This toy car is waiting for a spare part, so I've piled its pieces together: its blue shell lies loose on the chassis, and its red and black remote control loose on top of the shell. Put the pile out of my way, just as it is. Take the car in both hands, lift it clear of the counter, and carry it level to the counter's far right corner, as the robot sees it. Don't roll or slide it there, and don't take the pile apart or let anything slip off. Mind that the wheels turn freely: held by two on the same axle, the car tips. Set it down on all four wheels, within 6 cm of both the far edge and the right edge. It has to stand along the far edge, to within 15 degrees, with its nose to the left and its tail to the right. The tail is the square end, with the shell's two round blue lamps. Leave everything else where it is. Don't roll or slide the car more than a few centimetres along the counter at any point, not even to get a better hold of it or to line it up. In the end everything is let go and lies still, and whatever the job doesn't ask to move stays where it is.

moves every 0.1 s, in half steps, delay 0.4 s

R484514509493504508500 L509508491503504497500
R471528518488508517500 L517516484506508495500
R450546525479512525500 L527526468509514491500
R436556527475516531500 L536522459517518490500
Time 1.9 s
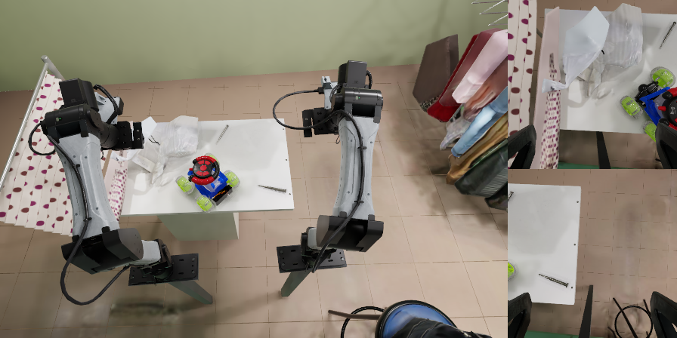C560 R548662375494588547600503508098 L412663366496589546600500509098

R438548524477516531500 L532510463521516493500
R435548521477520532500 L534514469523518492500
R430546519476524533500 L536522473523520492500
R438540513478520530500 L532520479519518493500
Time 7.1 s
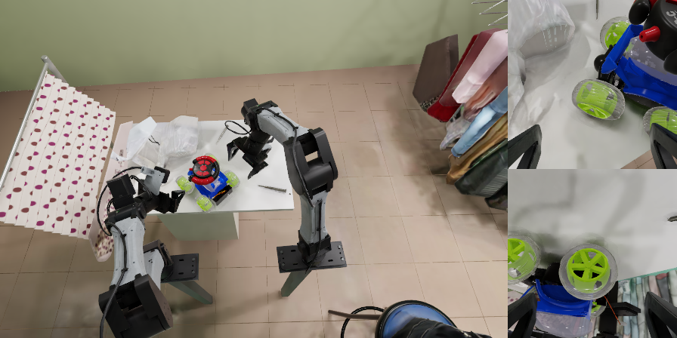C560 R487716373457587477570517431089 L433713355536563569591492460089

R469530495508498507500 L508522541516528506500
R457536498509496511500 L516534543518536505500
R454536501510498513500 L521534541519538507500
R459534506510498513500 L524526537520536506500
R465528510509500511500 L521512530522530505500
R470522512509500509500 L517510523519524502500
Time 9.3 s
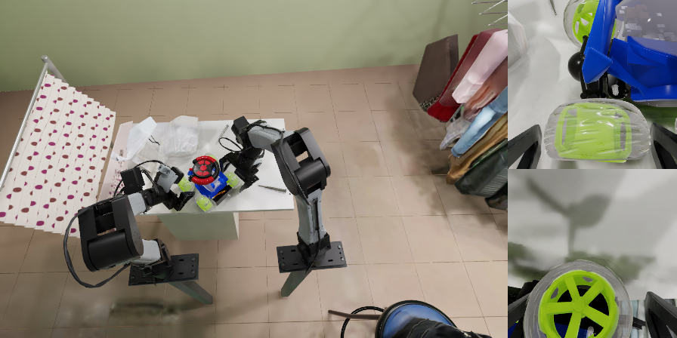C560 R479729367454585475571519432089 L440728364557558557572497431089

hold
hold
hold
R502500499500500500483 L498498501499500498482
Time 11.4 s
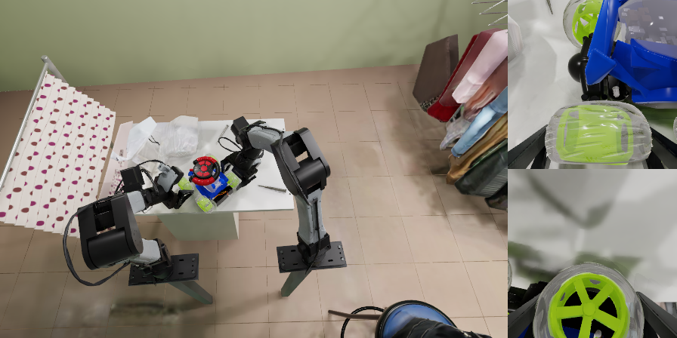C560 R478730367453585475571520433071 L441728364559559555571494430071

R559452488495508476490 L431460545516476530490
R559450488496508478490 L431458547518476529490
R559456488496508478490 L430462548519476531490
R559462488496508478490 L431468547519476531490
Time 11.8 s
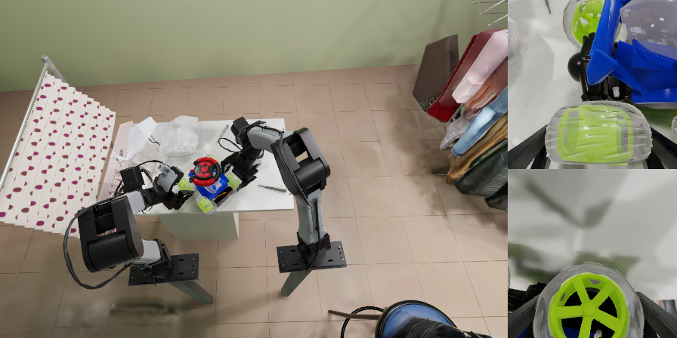C560 R478729367454585474572518433071 L441727363560559554571492430071

R559466488495508476490 L431472545518476529490
R559470488495508476490 L431476545518476529490
R559470488495506476490 L431476545518476529490
R559472488495508476490 L431476545518476529490
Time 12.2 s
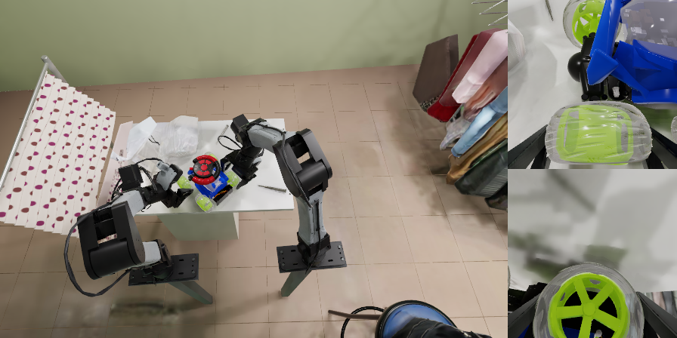C560 R478726367453585475571520433071 L441724363560559555571493430071

R559472488495508476490 L431476545519476531490
R559472488496508478490 L431476545519476531490
R559472488496508478490 L431476545518476529490
R559472488496508478490 L431476545518476529490
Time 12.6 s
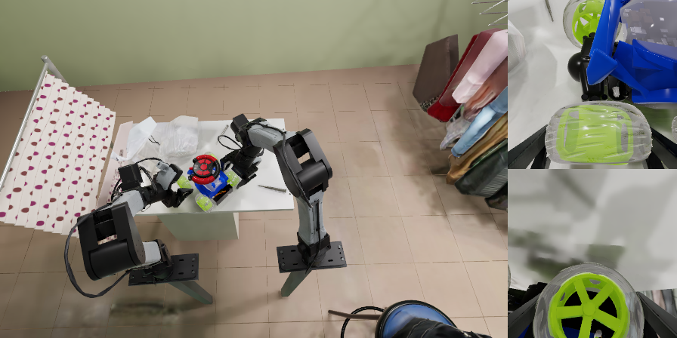C560 R478726367454585475571519433071 L441724363560559555571493430071

R577480491493504470490 L425486543514466531490
R596488493490502465490 L420494541511456533490
R601478495490498465490 L423486542511450533490
R606474495491494467490 L427482542510444531490
R610472500490492469490 L429478542512438530490
R610470504493488470490 L428478544513430529490
R612476508492488473490 L430482543513426527490
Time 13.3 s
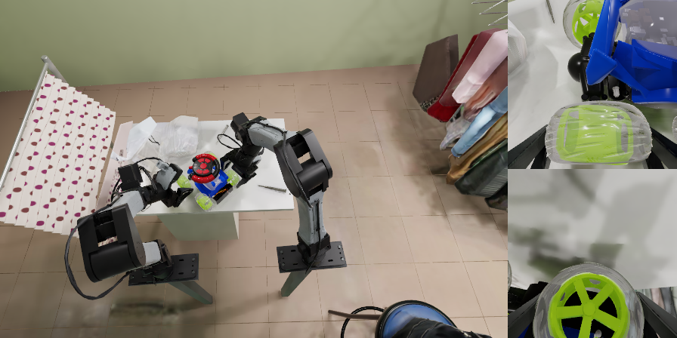C560 R479724368454585475573520434071 L442723364559558556572493431071

R611482511493486475490 L428484544514422525490
R610490513495486476490 L429490542513420523490
R609494516495486476490 L426492541512420521490
R609496518497486475490 L425494539514418520490
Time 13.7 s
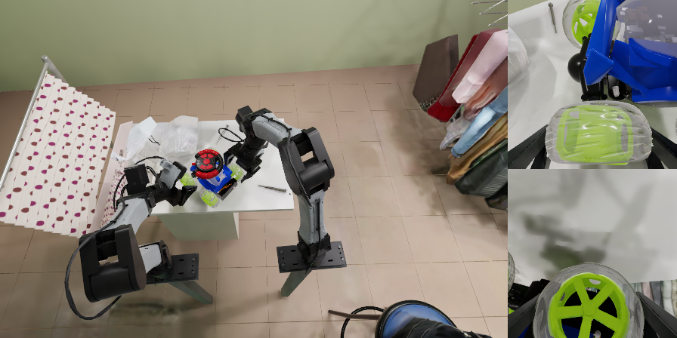C560 R483720371454585473577523440071 L446719364554558561577495437071

R611494521499486474490 L425494537514418520490
R615496524501486473490 L425502532511418519490
R617496525504486470490 L424508531511420519490
R615500529504486472490 L423512529510422517490
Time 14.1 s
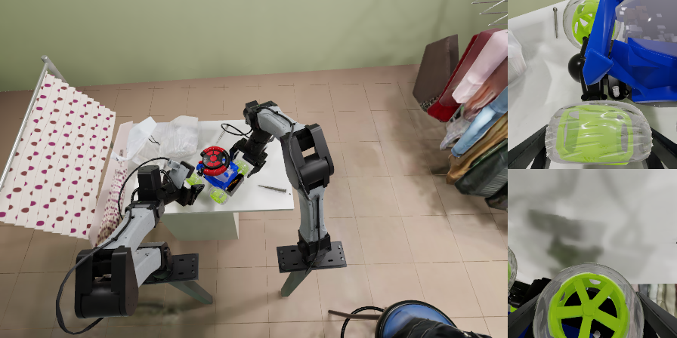C560 R488719374455584470581526448071 L452719364548558566583495444071

R613504530504486472490 L423516524510424517490
R611510530504488472490 L422520523510426517490
R609516531506490471490 L421526521510428517490
R604526534509494472490 L421532519508432518490
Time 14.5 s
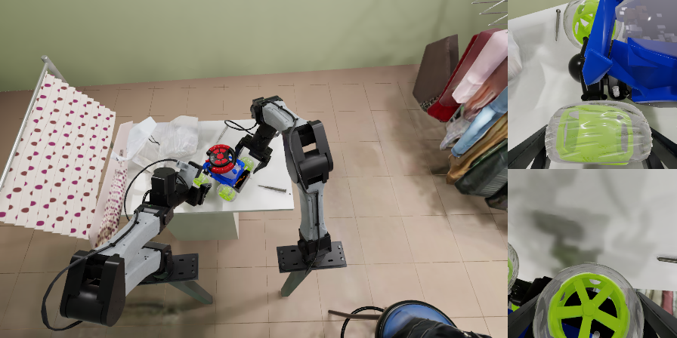C560 R492719378455583468585528455071 L457719364542558570587496451071

R599532538511496471490 L418534518510436517490
R594534536511498471490 L414538515508440518490
R589536536512500473490 L411538512509444520490
R587534535512502473490 L406538510509446520490
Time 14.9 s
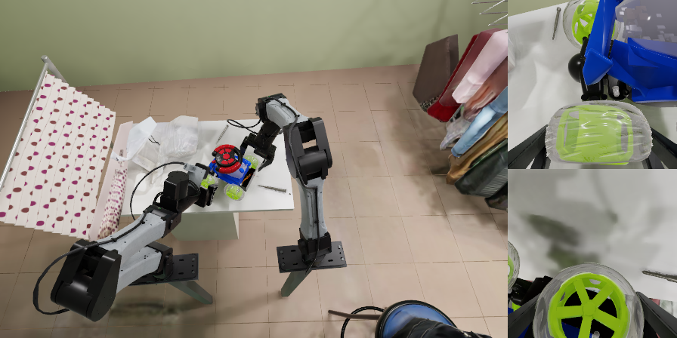C560 R496722380456583466587530461071 L462721364537558573590497457071

R585534531511504471490 L404540507507448519490
R586534529510504469490 L402542503503450521490
R588530528509504467490 L401540499501450522490
R590528527509504467490 L400538498500450524490
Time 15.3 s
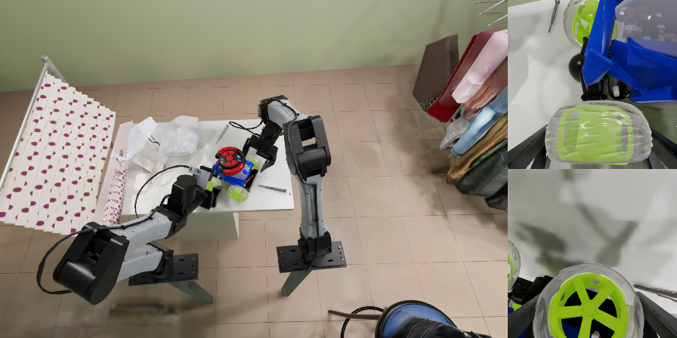C560 R497726381456583465588531464071 L463725364534558574592497460071

R590522527509504467490 L400534498500450524490
R592524528508504465490 L398538494496450526490
R593526530510504465490 L397542490495450527490
R595528529509504463490 L395546487493450528490
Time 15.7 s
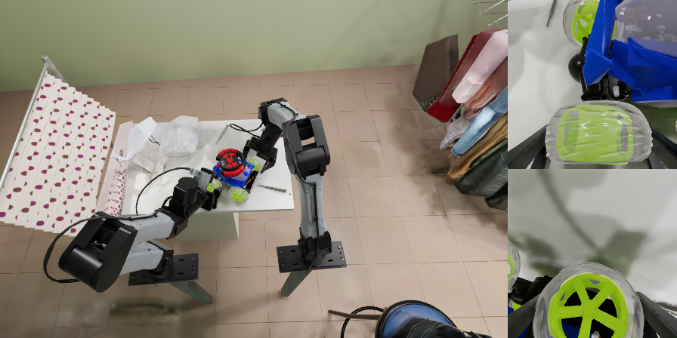C560 R497729381456583465588531464071 L463728364535558574592497460071

R596528531511504462490 L395546487493450528490
R596528531511504462490 L395546487493450528490
R596528531511504462490 L395546487493450528490
R596528531511504462490 L395546487493452528490
R596528531511504462490 L395546487493452528490
R596528531511504462490 L395546487493452528490
R596528531511504462490 L395546487493452528490
R596528531511504462490 L395546487493452528490
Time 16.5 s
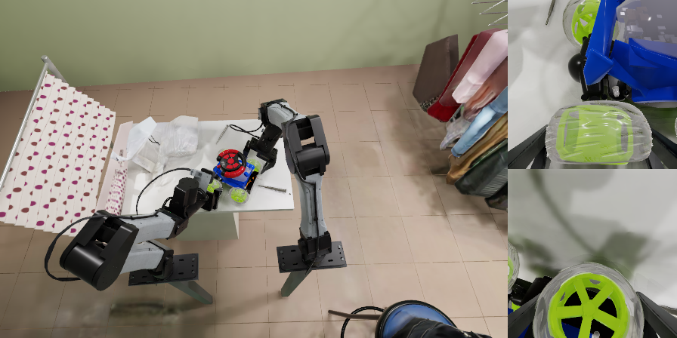C560 R497729381456583465588531464071 L464728364534558574592497460071

R596528531511504462490 L395546487493452528490
R572522522506504471490 L418534494496460520490
R550516512502504481490 L444524497501470513490
R528510503498502490490 L465512501504480505490
R506504495493502499490 L489498505507490497490
R514498498496502495518 L487492506507490497518
R524494500499502494518 L488484508507490497518
R528486503498502492513 L484484503506490499513
R532478507500502491500 L482482499503490501500
R542462516506506489500 L478472495503492501500
R548446524511510486500 L476468491503492501500
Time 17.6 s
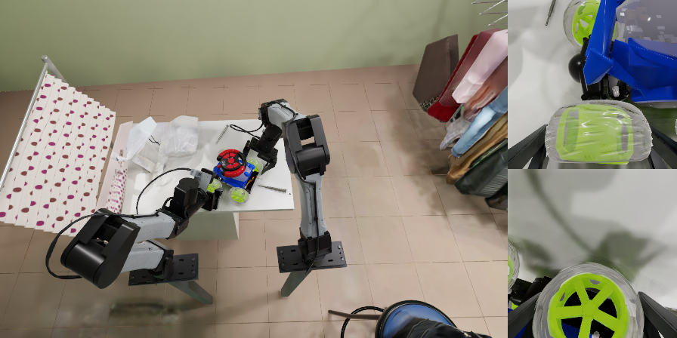C560 R498730381456583465588531464087 L464729364534558574592497460087

R560426525521512484500 L479460488503494501500
R567408526528514480500 L478458486503496501500
R561388527540514477500 L481454478503502501500
R551384525546514475500 L482452471501508502500
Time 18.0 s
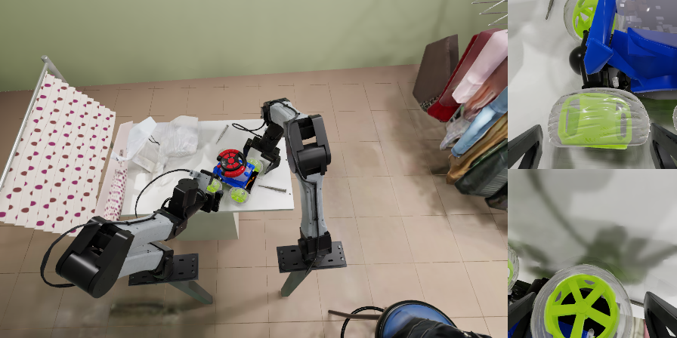C560 R501729383457584466588530462087 L462727362534560573592496460088

R535418515532510479500 L486466480501506502500
R537424505532514474500 L489456476502518504500
R539424499533518472500 L491444471504530505500
R535408490540520468500 L489436481507540510500
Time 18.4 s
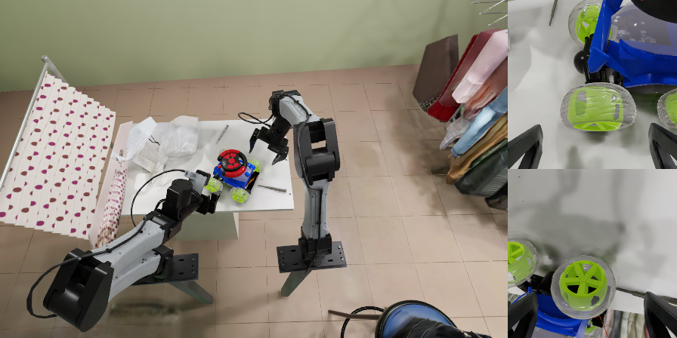C560 R507716388461591484587531463087 L461721357537559572590495457088

R528392485549520467500 L492438493509550514500
R520396476550520466500 L490462502502554519500
R515408466549522464500 L487482506497554523500
R512422459548524465500 L489484509497554521492
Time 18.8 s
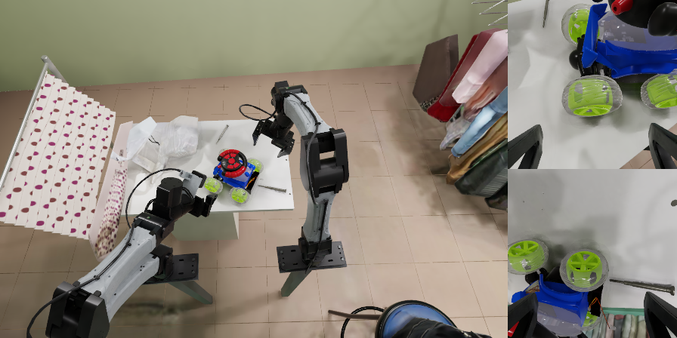C560 R511706387470595498589528463087 L459713354544559567585496448088

R508428455548526465500 L489476514498554521492
R513444476541524474500 L493480508502540514500
R512454474539524475500 L493480508501538513500
R512464464538522473500 L491484509497540512500
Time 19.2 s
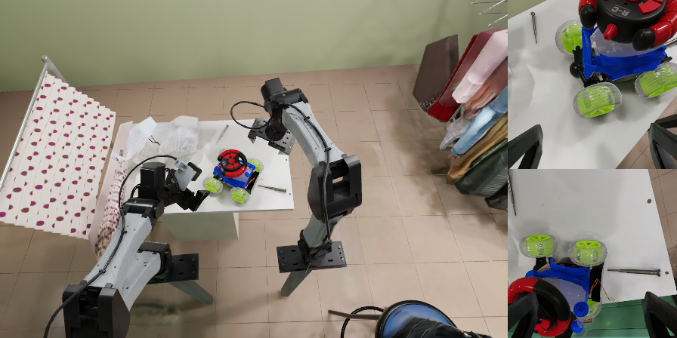C560 R508692377485597521592522466087 L455709357553569550570499428083

R511466466536520477500 L489484514496532511500
R501466460541516479500 L488480521495534509492
R504470456545516477500 L490478520493540510492
R513476470537516481500 L490486516494532507500
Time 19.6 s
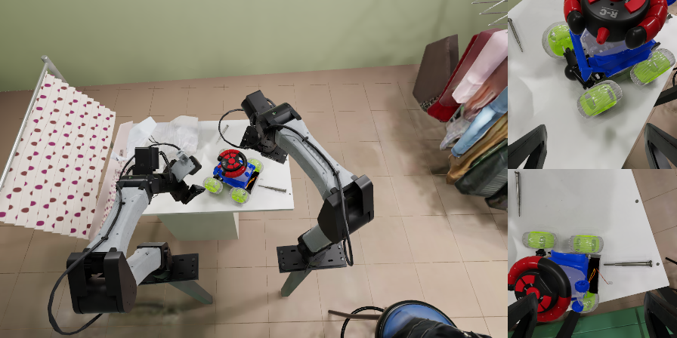C560 R506689371496595532593516466087 L454707359557572539556500417080

R502484475539514480500 L499488516494534507495
R500494480540514477500 L507490510492540506495
R498496481536510479500 L509490514491534504500
R485500483542506481500 L504496522490536507500
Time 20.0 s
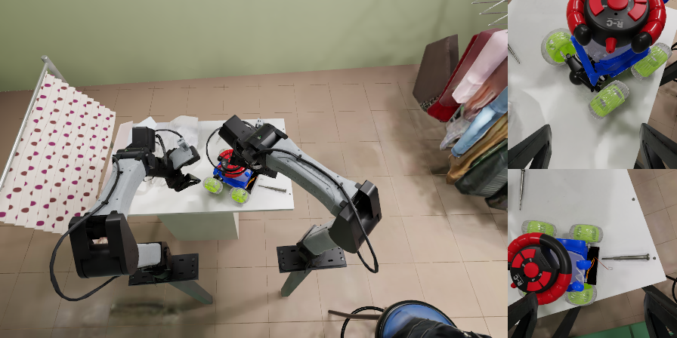C560 R499689360502590544596511473087 L452703367560575527541501409073

R480502485547506483500 L506500522488540508500
R485498491543506484500 L505502520488534508500
R478504490541504490500 L506510523491536509492
R474508492542504492500 L506514523493536508492
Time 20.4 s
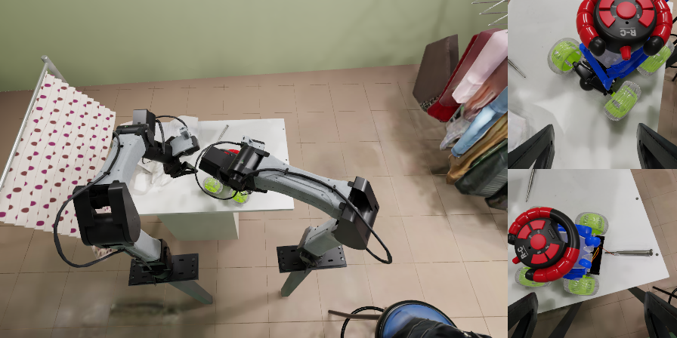C560 R494691354508583555596507475087 L452701372561577516526499404068

R478508495539504493500 L505514526493534510500
R472520491536502492500 L511524533495534509495
R474524496534504493500 L515530533495534509500
R475526498532502494500 L517532532497532508500
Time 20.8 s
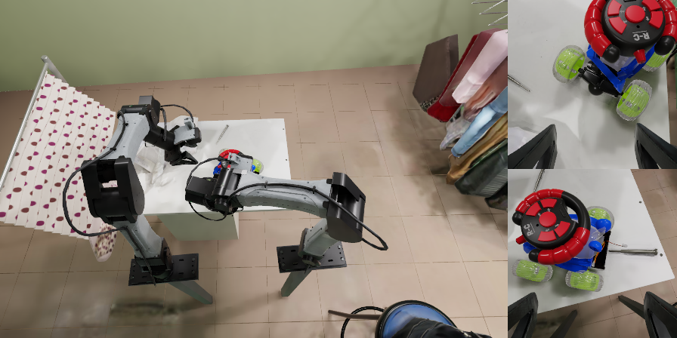C560 R489697348513575565598501479087 L453701381562578505509499400061

R481526507529502496500 L516540521494528507500
R490518516527504496500 L515540509494524507500
R491512519525506497500 L513538505494520507500
R492508517522504496500 L512536501494516507500
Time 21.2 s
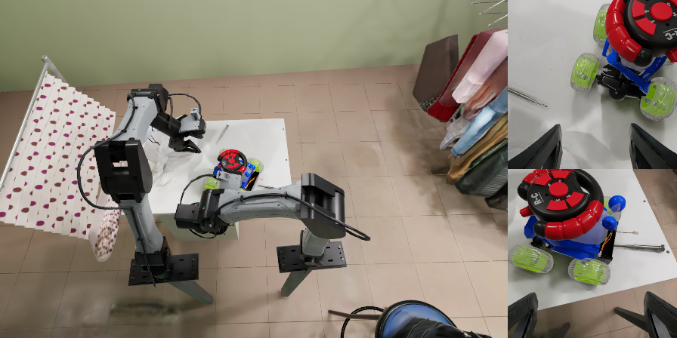C560 R483706343517568571598494482087 L457704392562578497491502400056

R494502516521502497500 L509532500493514508500
R494494516520500500500 L505528497493510508500
R499492518519500498500 L506526493492508506500
R502492519516500497500 L505528487490506507500
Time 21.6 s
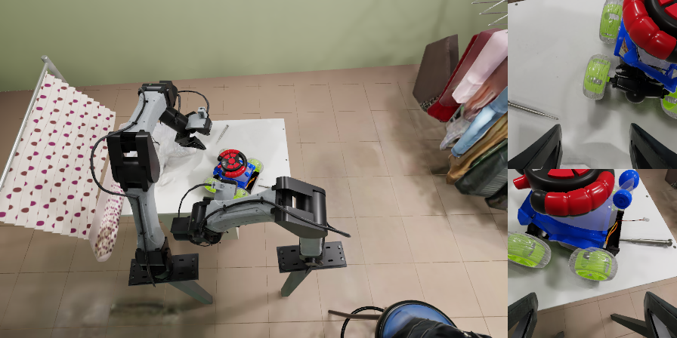C560 R482713343522565573597491479087 L460708396562578492483504402056

R504494518515500495500 L505528487490506507500
R505494520515502495500 L506530489490506507500
R507492519515502495500 L504526489492506506500
R507488519514502496500 L500522491493504508500
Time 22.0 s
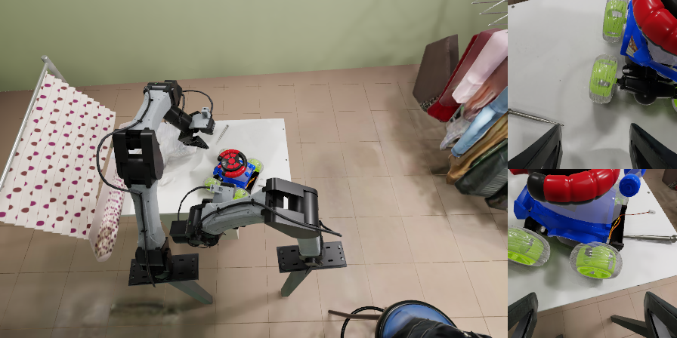C560 R482715343523564573597491478087 L461710397562578491480505402056

R504482518514500498500 L498518490493502508500
R504480518514500498500 L498514490494502507500
R504480518514500498500 L498516490494502507500
R506480517514500498500 L498516490494502507500
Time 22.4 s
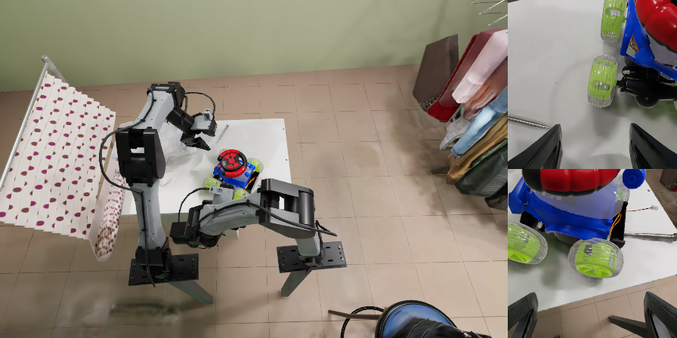C560 R482717343524564573597489478087 L463712397562578489478503403056

R505482515514500498500 L496516491494502507500
R504484514512500497500 L496514491494502505500
R504488509507500497500 L494510492494500505500
R507492506 L497504493
R506496504 L497500495
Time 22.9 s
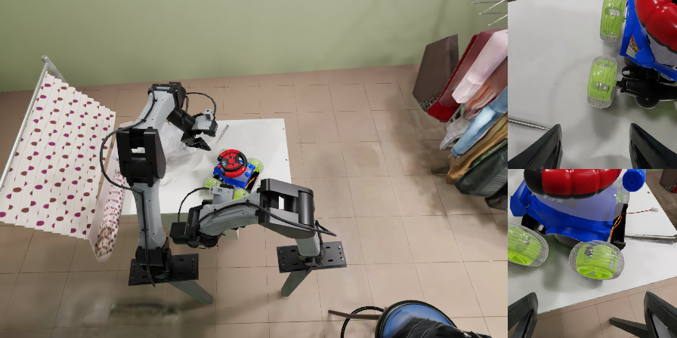C560 R481715344523561575597491478087 L463713397560579488477503403056

R505498502 L500498496
hold
hold
hold
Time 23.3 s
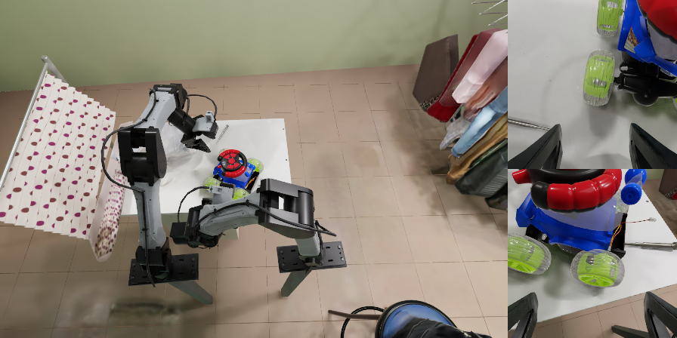C560 R482714345524559577597491477087 L462714396559580486477500403056

hold
hold
R498512505502504504500 L510498502504504498500
R499524512504508509500 L519500502506508499500
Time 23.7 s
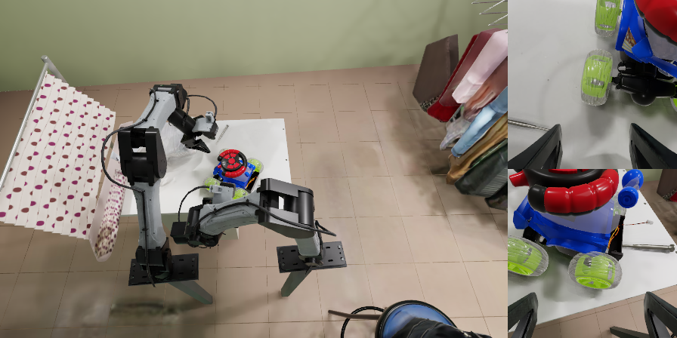C560 R482714345524559577597490477087 L462714396559580486477500403056

R503540525506512513500 L530508499506512499500
R504550533508516516500 L537518498506516499500
R498540525508512516500 L525518502506514499500
R493536523508512516500 L520526504504512500500
R492532521508510516500 L514528507504510500500
R497534523509512514500 L514526507507510501500
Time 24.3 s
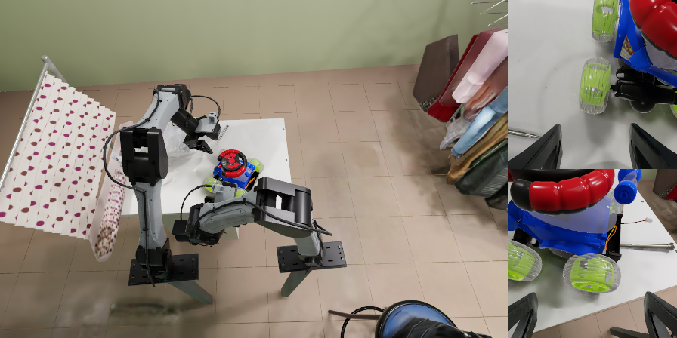C560 R485718348529558576595490472087 L466714395558580483473500404056

R498526519508508512500 L511520510507510501500
R495522513507506510500 L509518511509508500500
R495518513505506511500 L508520512506508499500
R498520514504506509500 L507520510506506499500
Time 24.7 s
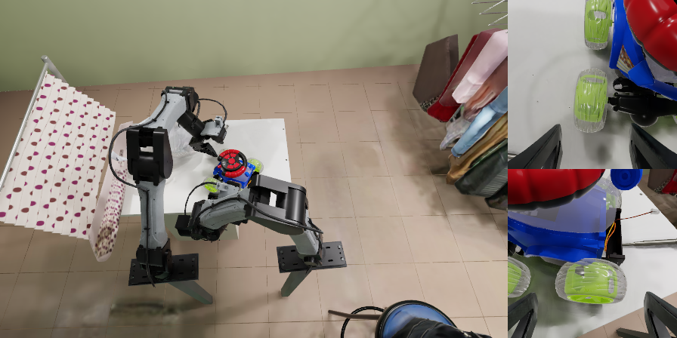C560 R486723351532557576594494465087 L469718393557580479468498405056

R500522513506506508500 L509520509506508499500
R498520510506504508500 L507516510508506498500
R500518509505504506500 L507516510508506498500
R500516509503504505500 L507516510506506499500
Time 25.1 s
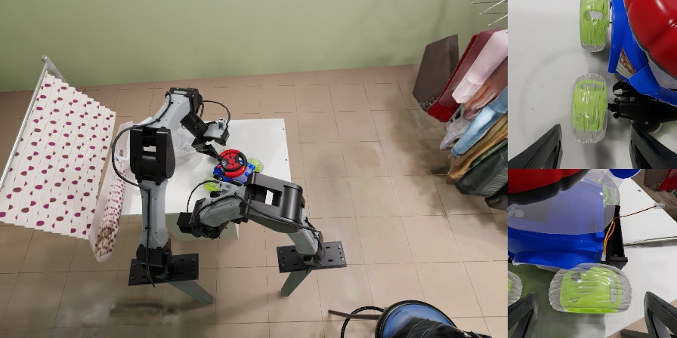C560 R486725353533557575592496462087 L471720392556580477465497406056

R500512509503504505500 L504516509506506499500
R498510505503502505500 L504516509506504499500
R495508503503500505500 L503512512506504499500
R494508501503500505500 L501510513508502498500
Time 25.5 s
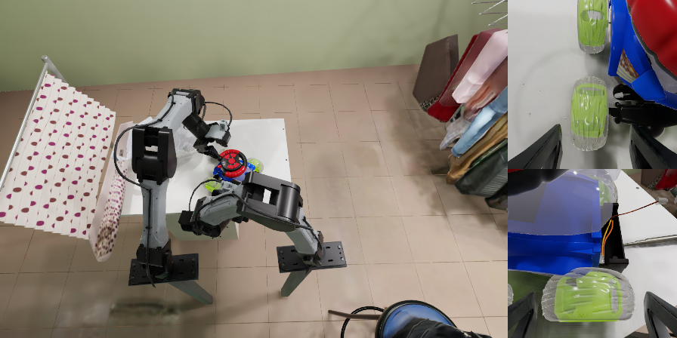C560 R488727354535556575591497459087 L472720392555580476464497407056

R494508501503500505500 L501508513508502498500
R494508501503500505500 L501508513508502498500
R494508501 L500508509506502499500
R496506500 L500508504
R496502500 L498506501
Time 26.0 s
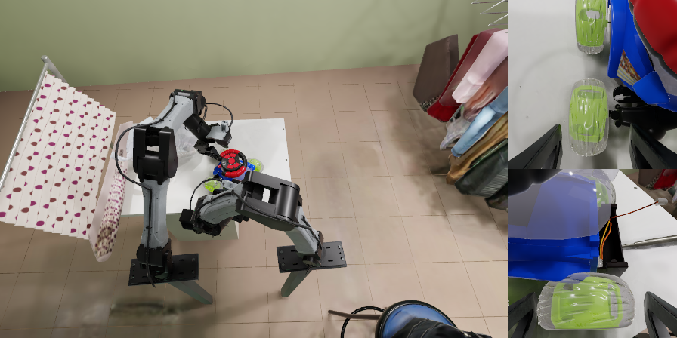C560 R488727355536556575591497458087 L472721392555580476463497407056

L499506498
L498504496
L498504496
L498504496
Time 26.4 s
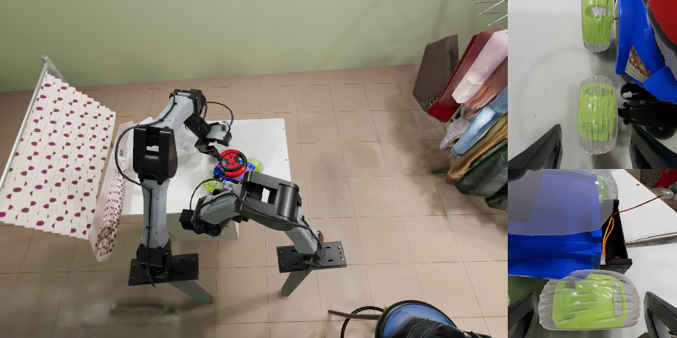C560 R487728355535556575591499458087 L473722394555580478462501407056

L498502496
L498502496
hold
hold
hold
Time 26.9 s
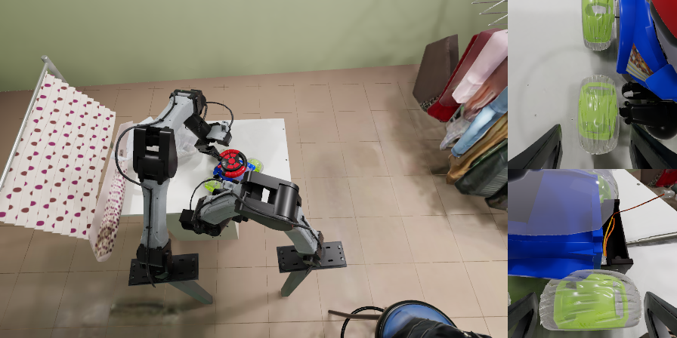C560 R487728355535556575591500458088 L472722394555580478462500407056

hold
R500500500500500500484 L500500500498500501477
R500500500500500500484 L500500500498500501477
R500500500500500500492 L500500500500500500488
L500496500
L500496500
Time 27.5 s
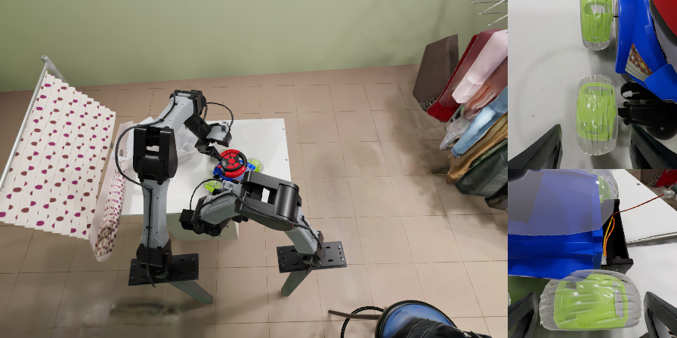C560 R487728355535556575591500458076 L472723393555580477462500407040

L500496500
R500492500500500500486 L498488496500500500486
R498484501501498502486 L497482493498500501486
R498482501501498502488 L497478493498500501487
R496478502502498504489 L496476491498500501488
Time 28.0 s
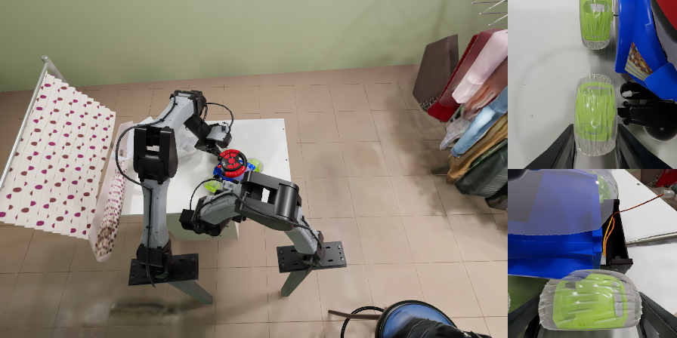C560 R487728355535556575591500458072 L472723393555580477462500407034

R516480492496500495489 L483480510506500504488
R535484484491504484490 L470484527515498509490
R543476483489504481490 L462476542525498511490
R551470481488506479490 L460468552530498513490
R556466479486506475490 L456462562536498512490
R556466479486506475490 L456462562536498512490
R560458477486506474490 L452450568539496513490
R566448476485506472490 L448440574543496513490
R564444477486506474490 L448436574543496513490
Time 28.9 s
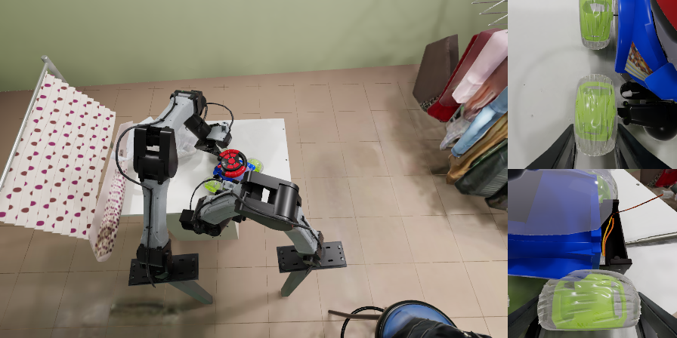C560 R487728355535556575591499458071 L472723393555581477462500408033

R563444475486506474490 L448436573543496513490
R563452475486506474490 L449442572543494513490
R562458476486506474490 L448446573543494513490
R562464476486506474490 L448448573543494513490
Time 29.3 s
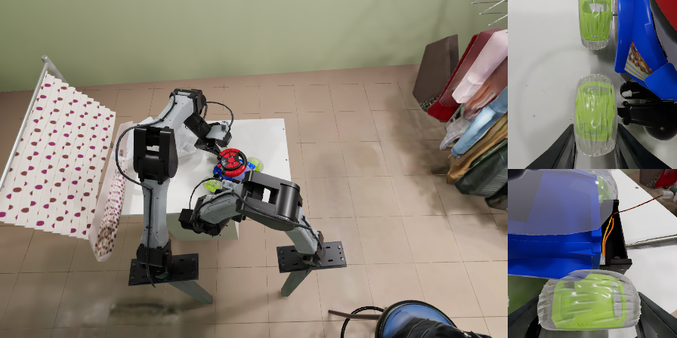C560 R487726355535556575591499458071 L472721393555580477461500408033

R562466476486506474490 L448448573543494513490
R562466476486506474490 L448450574543494513490
R562468476486506474490 L448452574543494513490
R562468476486506475490 L448452574543494513490
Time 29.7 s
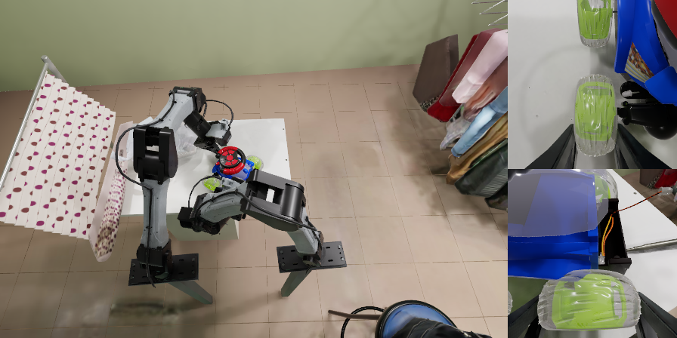C560 R487724355535556575591499458071 L472719393555580477461500408033

R562468476486506475490 L448454573543494513490
R562468476486506475490 L448456574543494513490
R562468478486506475490 L448456574543494513490
R564472481486502474490 L444452583543486511490
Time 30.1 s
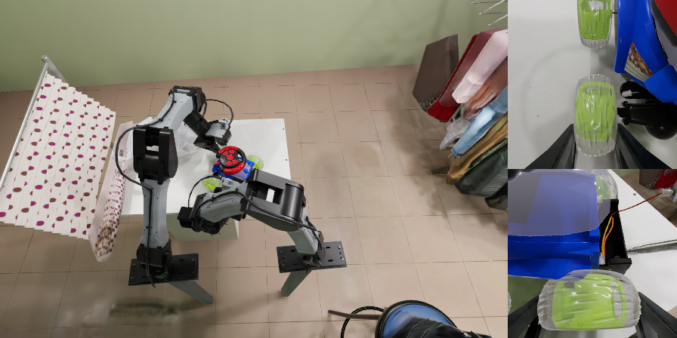C560 R487723355535556575591499458071 L472719393555580476461500408033

R568474484487496471490 L438450595543478507490
R568470495488490470490 L439450596539474504490
R570466508491486471490 L440450600537472503490
R567458522496482473490 L440446614541468499490
R567456531502480475490 L441444622543466498490
R565466532499480478490 L441452622540464497490
R562476535498480481490 L442458623540462497490
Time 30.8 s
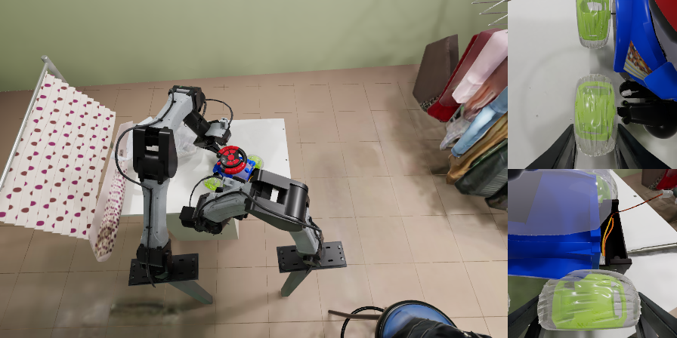C560 R489722356533556576592498462071 L472717394556579477463499407033

R560478540501482482490 L442466623539462498490
R560478545505484482490 L442472623538462496490
R562478549507486486490 L441474622536464497490
R561474551509488487490 L441474622536464497490
